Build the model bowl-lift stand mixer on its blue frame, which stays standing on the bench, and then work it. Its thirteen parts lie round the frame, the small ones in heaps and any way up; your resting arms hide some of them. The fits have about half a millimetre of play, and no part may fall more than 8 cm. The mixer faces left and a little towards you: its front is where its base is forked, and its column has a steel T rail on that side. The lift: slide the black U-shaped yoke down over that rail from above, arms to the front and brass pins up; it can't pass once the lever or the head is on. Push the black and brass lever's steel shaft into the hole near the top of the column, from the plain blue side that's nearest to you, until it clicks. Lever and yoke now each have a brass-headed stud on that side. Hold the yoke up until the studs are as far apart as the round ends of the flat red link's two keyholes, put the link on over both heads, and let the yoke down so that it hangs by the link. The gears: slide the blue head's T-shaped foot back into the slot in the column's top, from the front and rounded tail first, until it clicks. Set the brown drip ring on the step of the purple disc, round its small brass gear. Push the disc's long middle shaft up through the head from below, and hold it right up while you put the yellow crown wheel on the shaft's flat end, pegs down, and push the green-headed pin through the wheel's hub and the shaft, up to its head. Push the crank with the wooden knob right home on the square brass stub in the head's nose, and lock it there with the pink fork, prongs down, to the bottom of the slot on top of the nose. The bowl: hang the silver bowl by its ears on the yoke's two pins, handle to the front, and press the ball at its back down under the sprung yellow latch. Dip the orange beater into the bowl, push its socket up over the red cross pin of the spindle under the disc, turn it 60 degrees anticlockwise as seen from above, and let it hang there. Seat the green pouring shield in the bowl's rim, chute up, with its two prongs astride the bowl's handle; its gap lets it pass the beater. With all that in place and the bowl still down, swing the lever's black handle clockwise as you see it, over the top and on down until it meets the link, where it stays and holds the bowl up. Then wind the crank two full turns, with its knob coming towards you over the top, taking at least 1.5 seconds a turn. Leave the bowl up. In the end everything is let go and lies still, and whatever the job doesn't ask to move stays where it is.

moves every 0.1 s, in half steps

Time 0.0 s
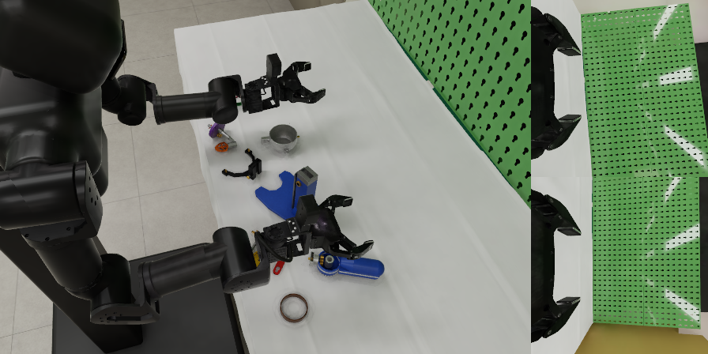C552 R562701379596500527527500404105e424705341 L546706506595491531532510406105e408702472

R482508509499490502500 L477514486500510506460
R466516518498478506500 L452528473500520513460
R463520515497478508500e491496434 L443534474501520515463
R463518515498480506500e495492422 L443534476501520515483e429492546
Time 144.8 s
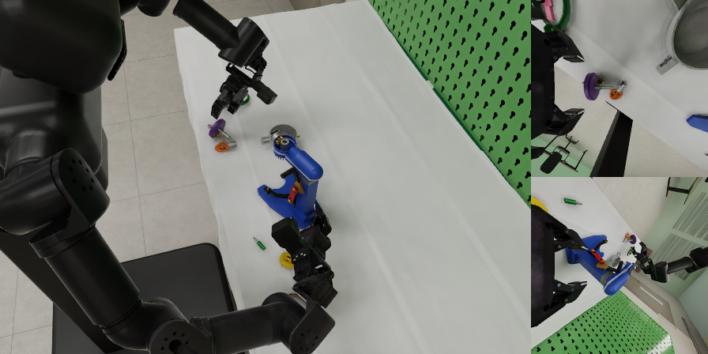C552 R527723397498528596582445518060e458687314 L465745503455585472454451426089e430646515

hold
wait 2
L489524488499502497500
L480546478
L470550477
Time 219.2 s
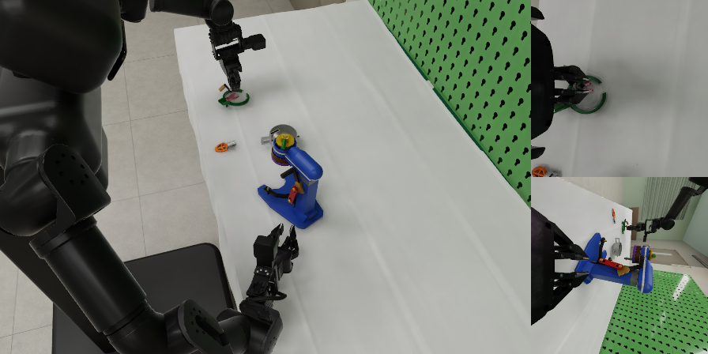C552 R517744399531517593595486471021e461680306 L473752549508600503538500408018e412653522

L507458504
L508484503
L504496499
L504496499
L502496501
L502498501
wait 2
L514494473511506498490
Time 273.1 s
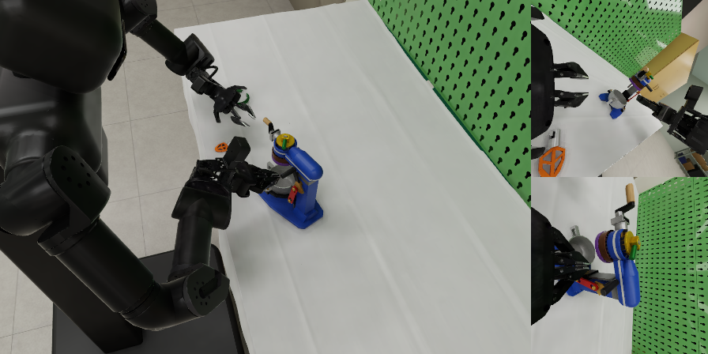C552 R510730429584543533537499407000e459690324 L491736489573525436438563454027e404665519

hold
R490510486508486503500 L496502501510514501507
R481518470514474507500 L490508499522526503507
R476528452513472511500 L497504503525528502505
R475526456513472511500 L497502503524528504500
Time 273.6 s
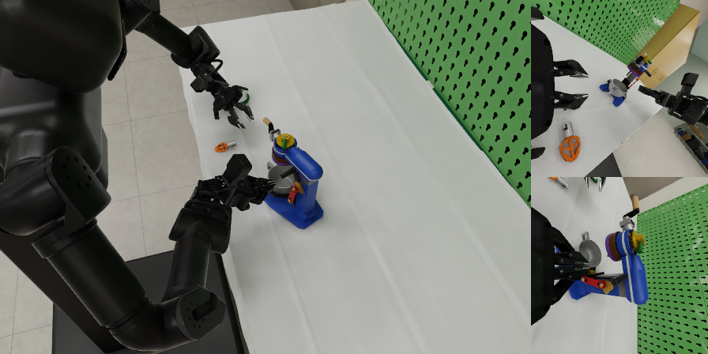C552 R506733424574543552553510416000e458686312 L488739489559537429429566475033e406663519

R475526456514474509500 L497504503524528504500
R475526456516474510500 L497502501525528502500
R473526455515472512500 L497502501525528502500
R478528454513472511500 L497502501525528502500
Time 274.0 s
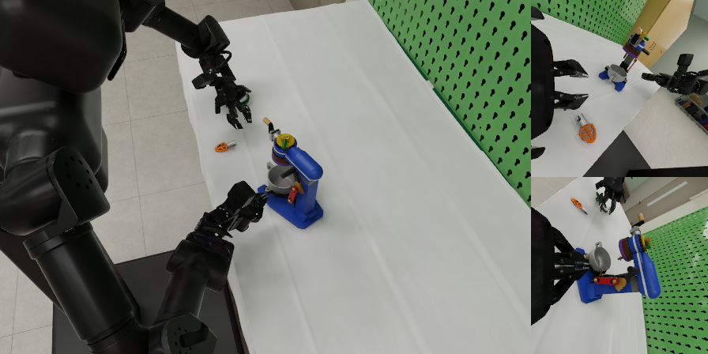C552 R501737416557540572569524431000e455680300 L485741489542553426424565504033e411660519

R478528454513472511500 L498502499525530502500
R478528454514474509500 L498502499524530504500
R480528453512474508500 L500502500524528504500
R481528457511476510500 L498502499523526501500
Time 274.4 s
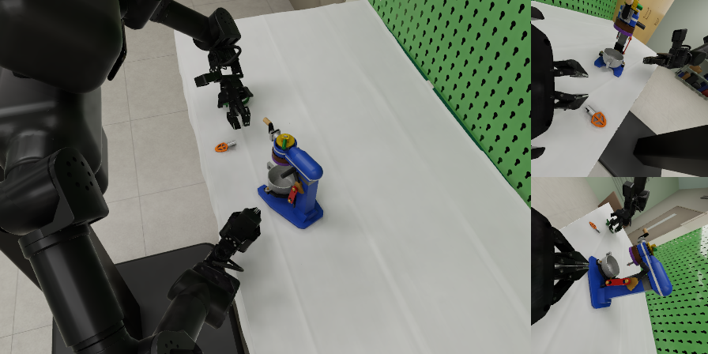C552 R496741408538534586579536451000e453675293 L483743489524567430426559531033e416657519

R491518471506486506500 L501498496513518500500
R496510486 L499500497514518503500
R499502497 L491508501522526503500
L495504496525530502500
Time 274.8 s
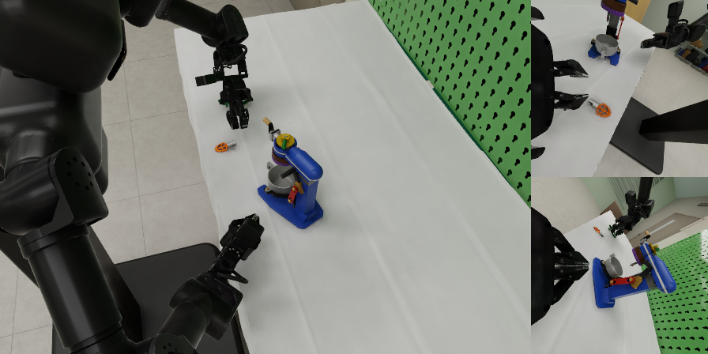C552 R495743405534533588581538454000e452674292 L481744489511577437431551551033e420655518

L498502495524530504500
L497502497522530503500
L495504496522530503500
L495504496524530504500
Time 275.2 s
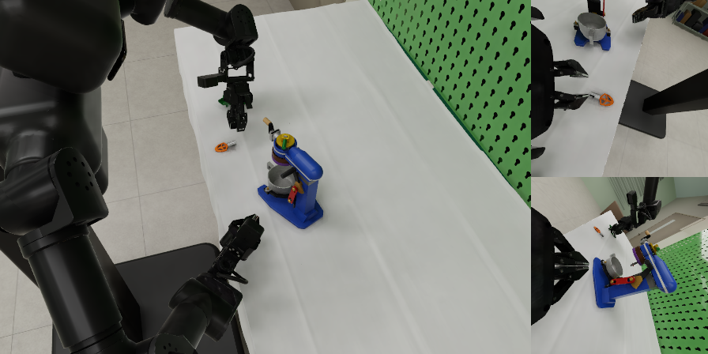C552 R495743405534534588580538454000e452674292 L479746490495587451443538573033e424653517

L495504496524530504500
L496504494524530504500
L493504496524530504500
L493504496522532503500
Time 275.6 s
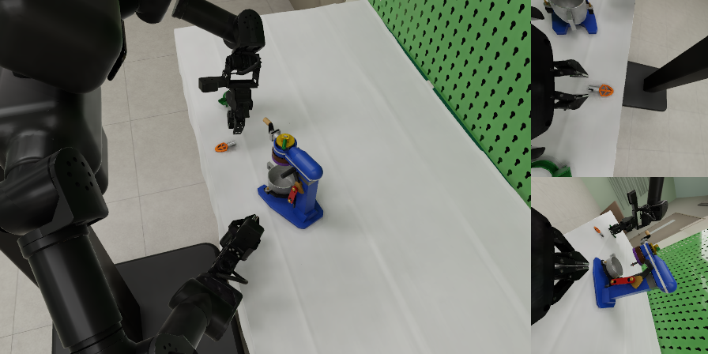C552 R495743405534534588580538454000e452674292 L477747490483594471460521589033e429651515

L495506496524532504500e520504486
L498502493514518503500e511506491
L500500487
hold
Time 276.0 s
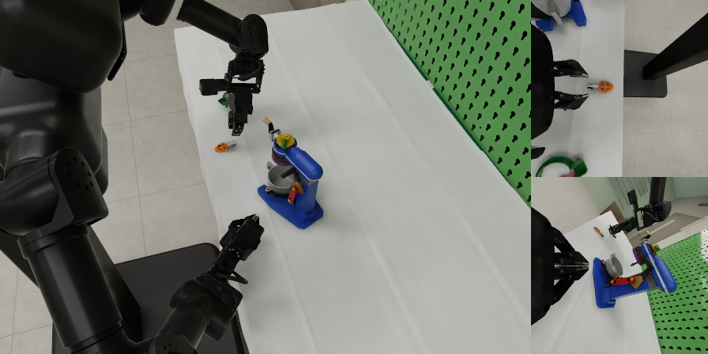C552 R495743405534534588580538454000e452675292 L477748489479596480469513594033e431651513

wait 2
L493528496498502499500
L488554492496502501500
L487556487
L489546488
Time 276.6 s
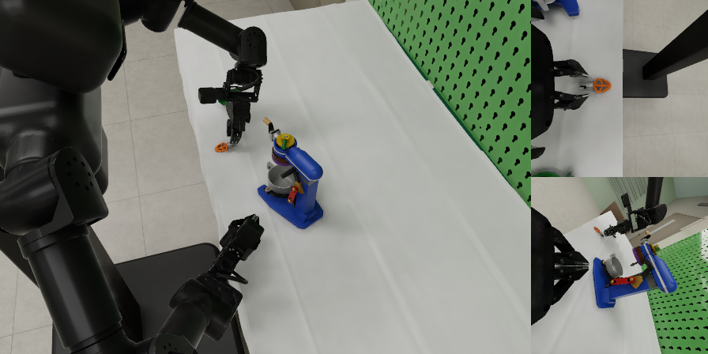C552 R495743405534534588580538454000e452675292 L475757488479596479470514594033e432655511

L493532489
L494524492
L499514496498500499473
L501504498498500499473
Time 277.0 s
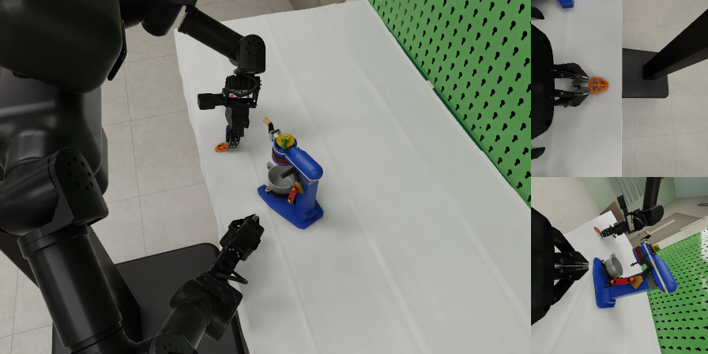C552 R495743405534534588580538454000e452675292 L473760487479595479470514594021e432657510

L500500500500500500482
L500500500500500500491
L500500500500500500491
L500500500500500500491
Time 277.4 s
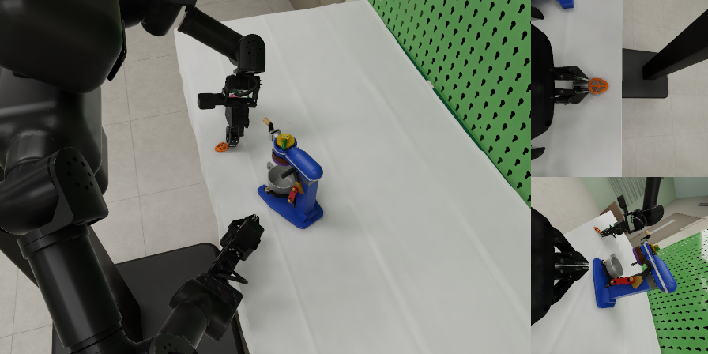C552 R495743405534534588580538454000e452675292 L474760487479595479470514594017e432657510

L500500500500500500518
L500500500500500500518
L500500500500500500514
hold
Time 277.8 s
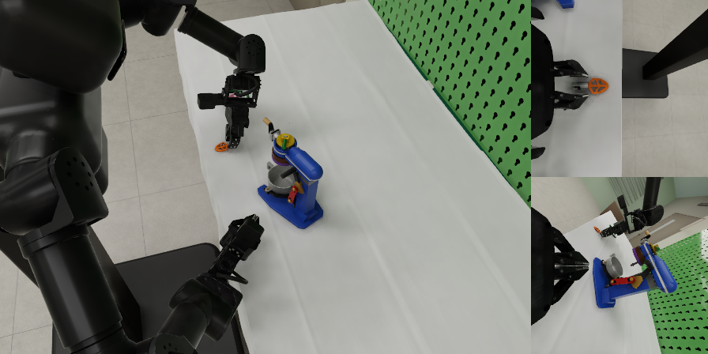C552 R495743405534534588580538454000e452675292 L473760487479595479470514594033e432657510

hold
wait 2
L503482503
L508466507
L513456513
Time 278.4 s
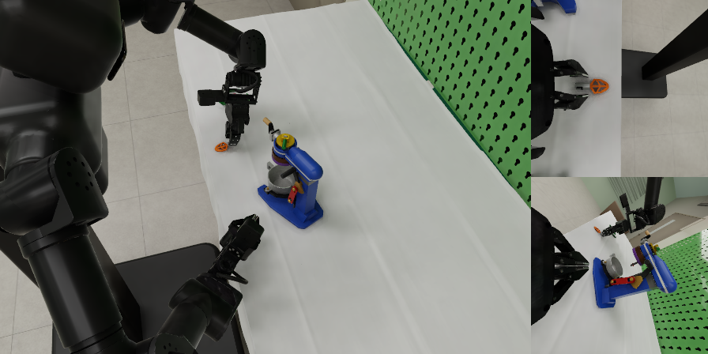C552 R495743405534534588580538454000e452675292 L474756488478595479470514594033e432655511

L513454511
L513454511
L513454513
L509472510
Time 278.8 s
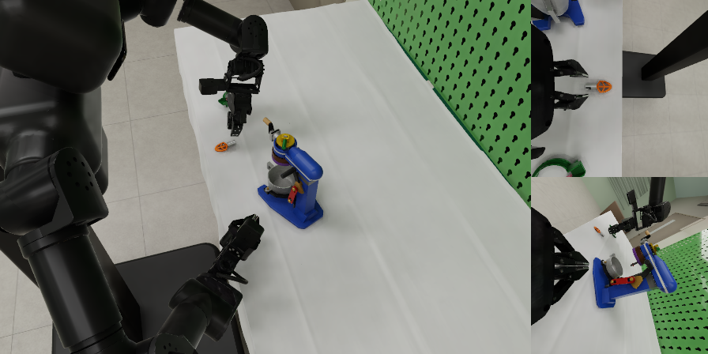C552 R495743405534534588580538454000e452675292 L476748490479595479470515594033e432652513

L505490504
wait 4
L503500499
L501502496
L501502496
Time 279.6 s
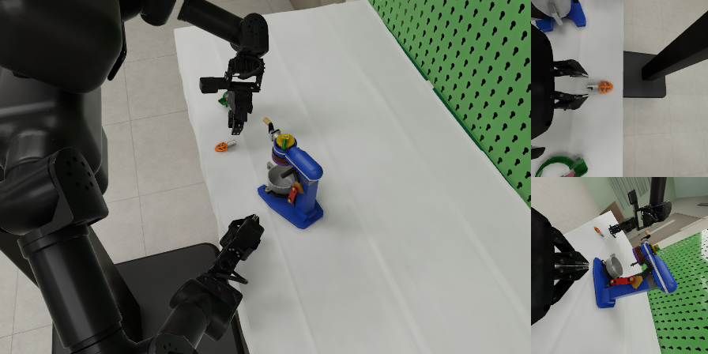C552 R495743405534534588580538454000e452675292 L476747490479595479470514594033e432651513

hold
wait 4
L493528496
L488554492498500499500
L485556488
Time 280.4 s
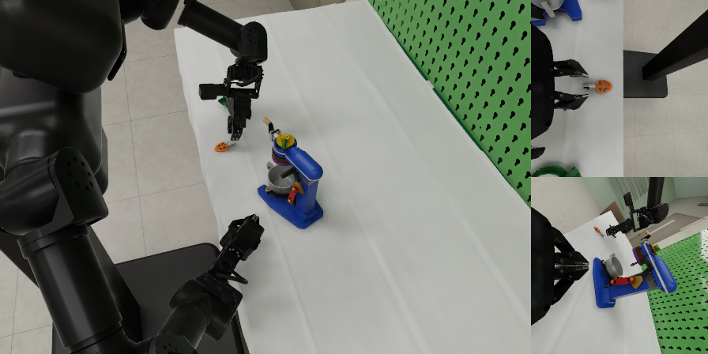C552 R495743405534534588580538454000e452675292 L475754489479595479471515594033e432654512

L487544489
L492532491
L494526494
L499514497500500500473
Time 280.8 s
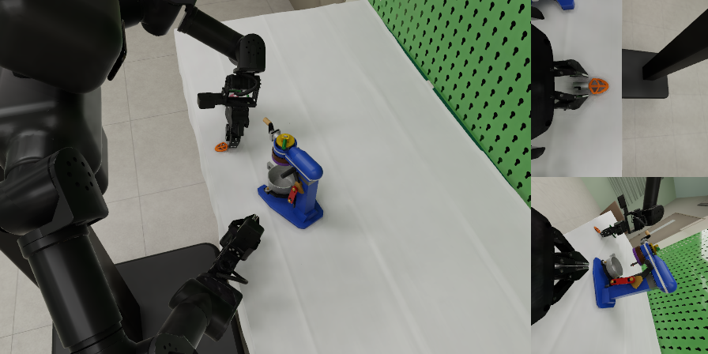C552 R495743405534534588580538454000e452675292 L474760487479595478471515594029e432657510

L500504500500500500473
L502500501498500499483
L500500500498498499491
L500500500500498500491
